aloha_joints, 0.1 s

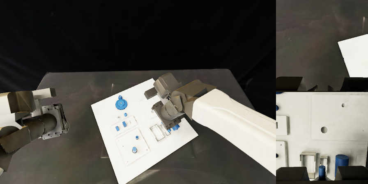R joints 25 106 83 -55 -1 -1, 315 -99 73, 18 11 -98, 45 -89 -2, 11. L joints 9 81 60 -34 0 0, 329 300 113, 57 9 -82, 15 -99 0, 21. Camera 173 26 553, 56 -3 -83, -7 -100 -1
[0.150, 1.410, 1.050, -0.596, -0.003, -0.001, 0.29, 0.444, 1.843, 1.449, -0.960, -0.021, -0.019, 0.15]

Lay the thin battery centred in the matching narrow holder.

[0.150, 1.410, 1.050, -0.596, -0.003, -0.001, 0.30, 0.443, 1.865, 1.415, -0.904, 0.000, 0.012, 0.00]
